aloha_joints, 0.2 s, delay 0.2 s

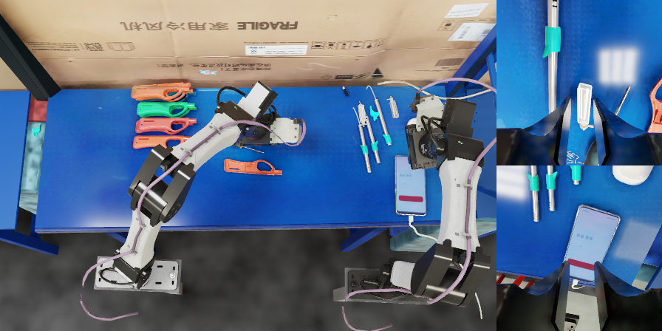R joints -11 83 69 -55 -11 -24, 294 -350 135, 38 11 -92, 26 -97 -1, 27. L joints -36 121 89 -37 12 55, 371 32 19, 15 -37 -92, -99 1 -17, 25. Camera -79 32 1326, 27 1 -96, 5 -100 0
[-0.632, 2.118, 1.549, -0.641, 0.211, 0.952, 0.29, -0.196, 1.443, 1.198, -0.956, -0.185, -0.421, 0.31]

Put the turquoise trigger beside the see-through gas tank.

[-0.617, 2.006, 1.580, -0.796, 0.237, 0.937, 0.28, -0.196, 1.443, 1.198, -0.956, -0.185, -0.421, 0.32]
